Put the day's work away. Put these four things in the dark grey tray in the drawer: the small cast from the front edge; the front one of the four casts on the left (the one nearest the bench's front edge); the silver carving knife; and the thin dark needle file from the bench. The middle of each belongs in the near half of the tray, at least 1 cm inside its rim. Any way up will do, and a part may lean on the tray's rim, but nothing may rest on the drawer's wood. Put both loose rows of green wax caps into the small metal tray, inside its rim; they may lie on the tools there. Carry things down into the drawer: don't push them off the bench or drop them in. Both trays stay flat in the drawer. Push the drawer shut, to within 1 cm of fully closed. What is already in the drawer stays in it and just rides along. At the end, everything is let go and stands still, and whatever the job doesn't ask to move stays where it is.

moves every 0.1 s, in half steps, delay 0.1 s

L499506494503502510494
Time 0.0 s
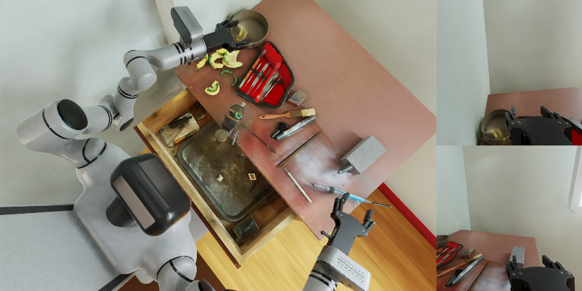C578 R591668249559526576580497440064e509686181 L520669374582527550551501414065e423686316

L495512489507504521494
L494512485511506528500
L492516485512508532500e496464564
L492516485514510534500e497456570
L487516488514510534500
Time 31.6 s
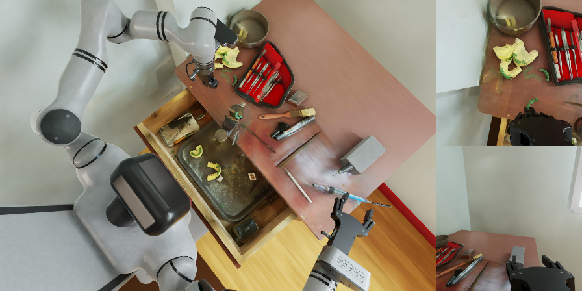C578 R591668249559526576580497440064e509686181 L490702347498599511576509436008e441625349

L450512447498490498492
L469508474e479516507
L473516472498494498492e485524506
L465528457498490498492
L457532446496490499492
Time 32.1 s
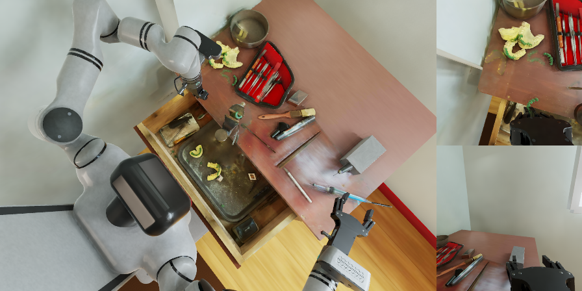C578 R591668249559526576580497440064e509686181 L480706336499600510582506444008e435629351

L476520469498494500492
L481530475498494500492
L480546467498488498492
L471556456496488499492
L484534472498494500492
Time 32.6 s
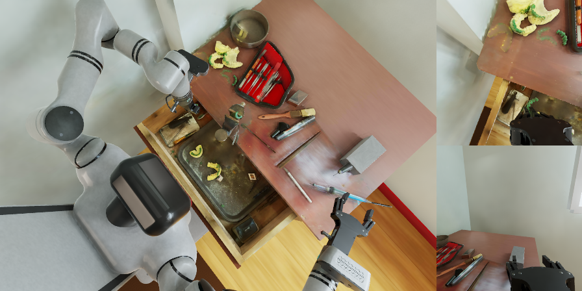C578 R591668249559526576580497440064e509686181 L474714328500600508587505451008e433635351

L490540481498494502492
L492558481498490500492
L485570474496488501492
L490542483496494499492
L496542487498494500492
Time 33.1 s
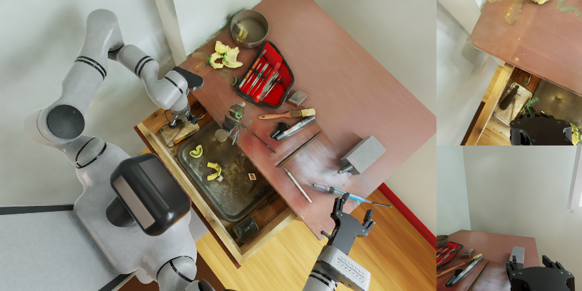C578 R591668249559526576580497440064e509686181 L471727322498600506590504458008e432644350

L497560492498490500492
L496568487496490501492e490556483
L497544492498494502492e494542487
L497536492498496502492
L498538498
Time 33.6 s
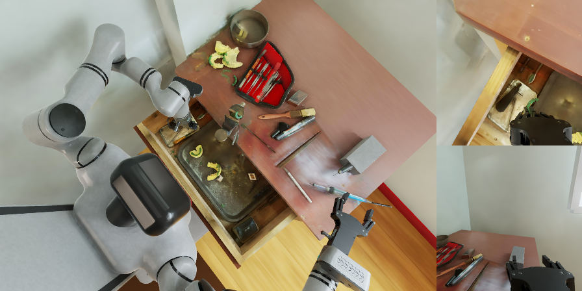C578 R591668249559526576580497440064e509686181 L471740321497600505593504464008e430653347

L498536498
L501528496498496500492
L500522498
L498518498
L498516498
